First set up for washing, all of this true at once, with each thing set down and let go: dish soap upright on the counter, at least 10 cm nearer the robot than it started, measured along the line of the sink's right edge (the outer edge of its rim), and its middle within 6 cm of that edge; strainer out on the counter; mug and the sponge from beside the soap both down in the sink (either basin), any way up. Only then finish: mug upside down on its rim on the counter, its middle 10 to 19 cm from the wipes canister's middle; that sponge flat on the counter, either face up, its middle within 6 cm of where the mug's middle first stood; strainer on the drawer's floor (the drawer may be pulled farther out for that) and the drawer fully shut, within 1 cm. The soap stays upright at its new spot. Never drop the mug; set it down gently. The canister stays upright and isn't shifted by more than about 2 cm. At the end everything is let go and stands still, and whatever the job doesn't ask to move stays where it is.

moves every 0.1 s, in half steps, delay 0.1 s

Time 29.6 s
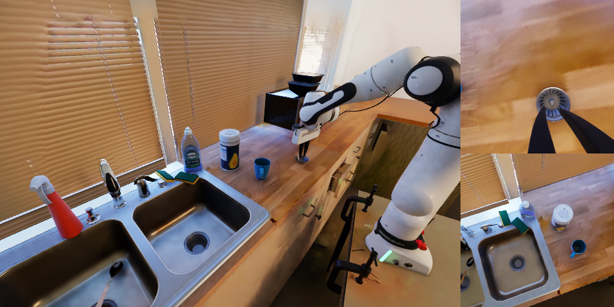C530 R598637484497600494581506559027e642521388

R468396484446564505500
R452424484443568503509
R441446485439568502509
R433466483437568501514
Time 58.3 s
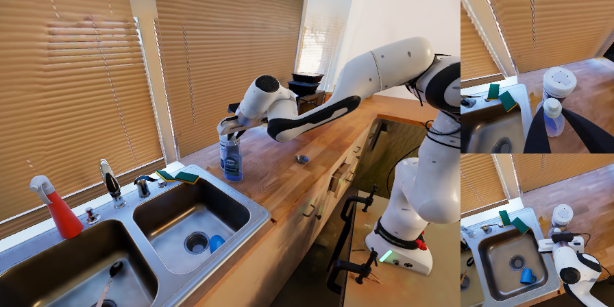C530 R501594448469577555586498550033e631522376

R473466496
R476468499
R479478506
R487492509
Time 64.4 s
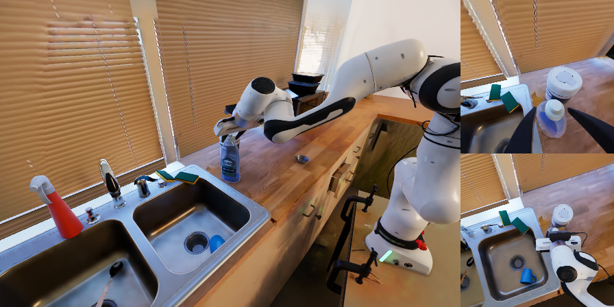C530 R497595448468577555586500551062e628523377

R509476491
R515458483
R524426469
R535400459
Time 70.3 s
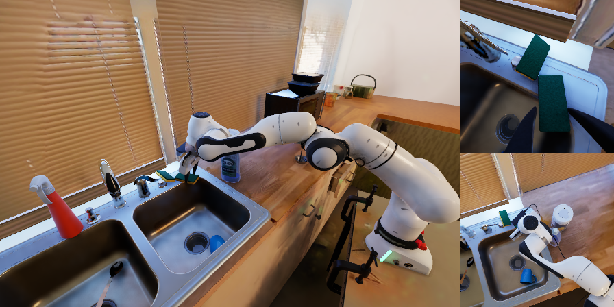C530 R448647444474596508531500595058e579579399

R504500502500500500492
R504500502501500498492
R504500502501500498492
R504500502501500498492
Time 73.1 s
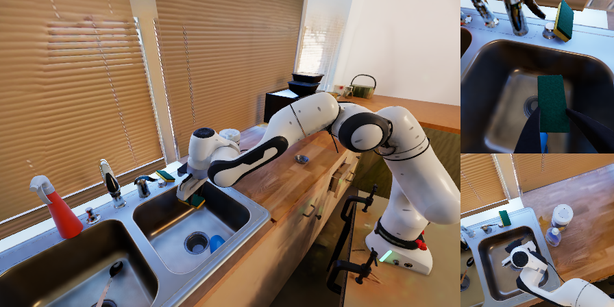C530 R460651406479597513551499586047e586555383

R431674529501520507500
R424662538501510507500
R423646540502504510500
R430614530502500510500
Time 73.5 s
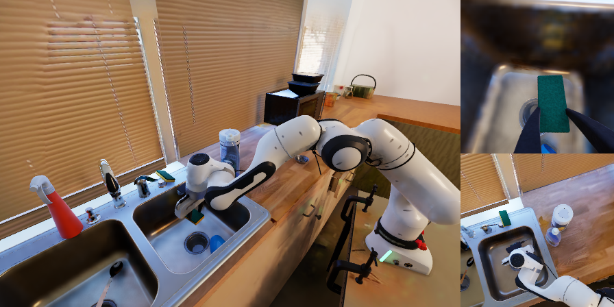C530 R457676408482597515560498580047e578569383

R439588520502500510500
R450562511502498510500
R459546507503498508500
R465532503503498508500
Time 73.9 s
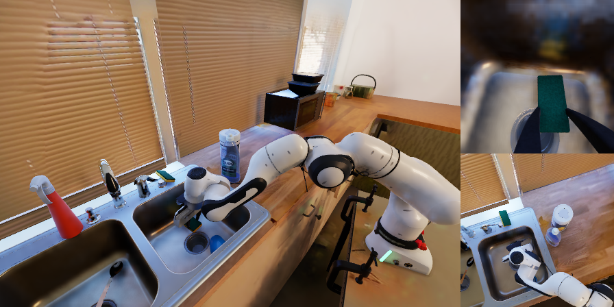C530 R453690411482597516560499580047e574583385

R470524503501498507500
R472518502501498507500
R474518503501498507500
R474518503501498507500
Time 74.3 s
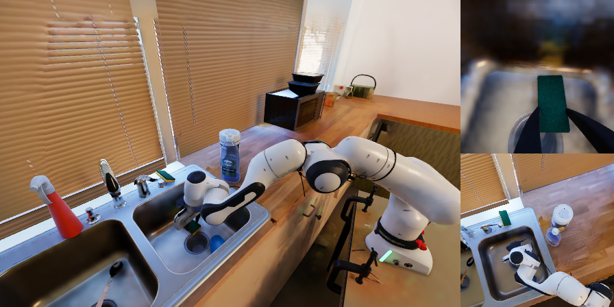C530 R452694411481597516560499580047e573588385

R477520502501498507500
R477516502501498507500
R477512502501498507500
R477508502501498507500
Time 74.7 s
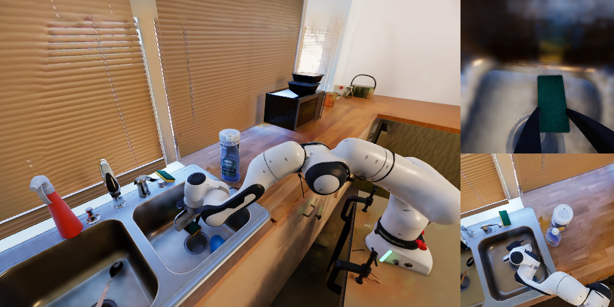C530 R452696411481597516560499580047e573589385

R477506502501498507500
R477506502501498507500
R477506502501498507500
R479506501502498505500
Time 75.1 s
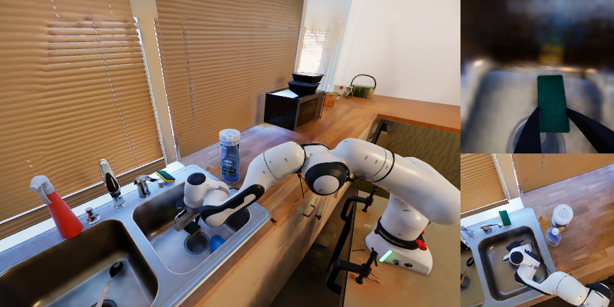C530 R451696411480597516560499580047e573590385

R487506500
R492506498
R496504498
hold
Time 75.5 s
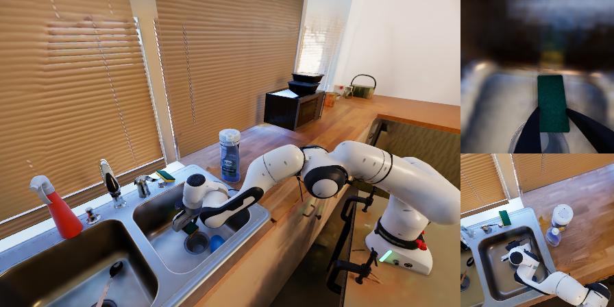C530 R449697411478596517560500580047e572593385

hold
R504502500
R504502500
R504502500
R504502500
R504500500
R504500500
R504500500
R504500500
R504500500
R504500500
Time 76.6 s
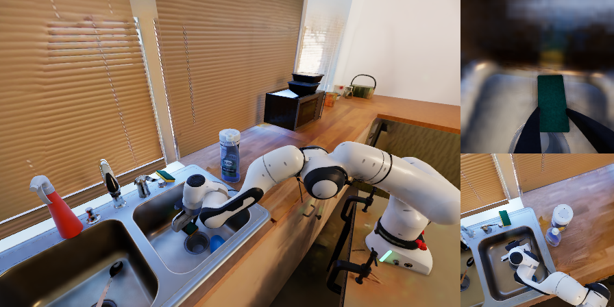C530 R448697411478596517559500580047e572593385

R504500500
R504500500
hold
R504500500500500500535
R504500500500500500535
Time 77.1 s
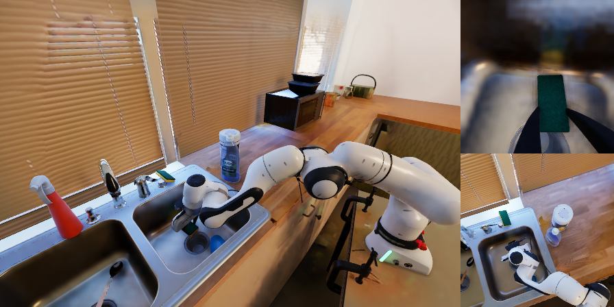C530 R448697411478596516559500580053e572593385

R503498499500500500523
R499494502500500500505
R501494503
R501494503
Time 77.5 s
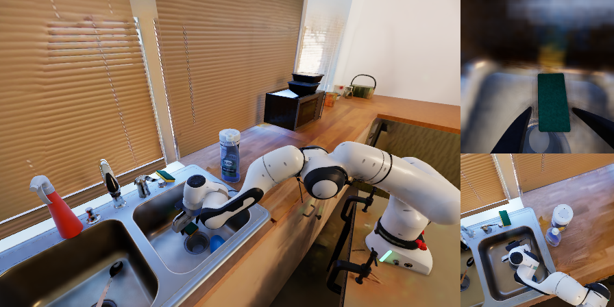C530 R449698411478596516559500580081e572593385

R501494503
R501470503
R499444502
R509400495495508493500
R518364486492516485500
R549352468481530471500
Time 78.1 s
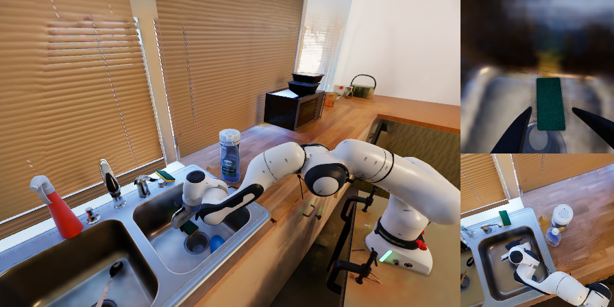C530 R449691412479597516561500579081e573589385

R570354452473544460500
R594380430468556451500
R605408417465562448500
R604456406465562449500
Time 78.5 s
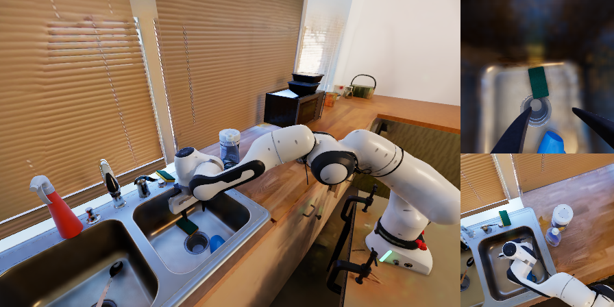C530 R464668404507600502577493563081e575579384

R598492399466562450500
R579534410476550462500
R565560421483538472500
R543574443492524485500
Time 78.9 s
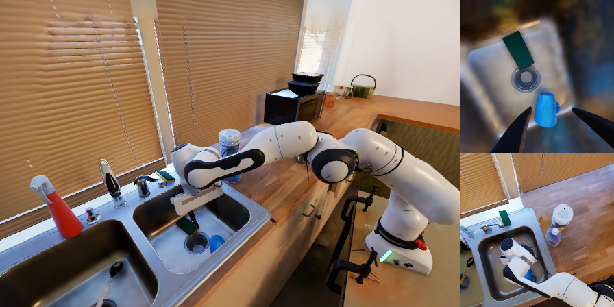C530 R478668390527595483588483544081e575578384

R534574461495516491500
R514548480499510497500
R503522488500508500500
R495502493502508501500
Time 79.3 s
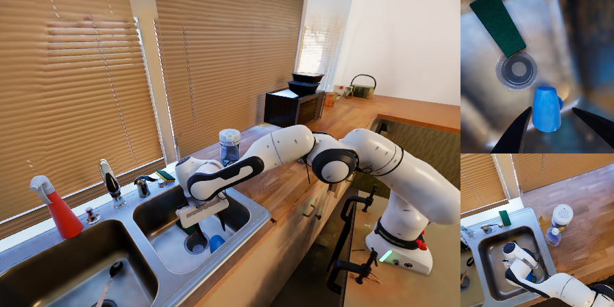C530 R483678386531593480589480542081e575579384

R489494495501508503500
R489492495501508503500
R491492496501506503500
R493494497501506503500
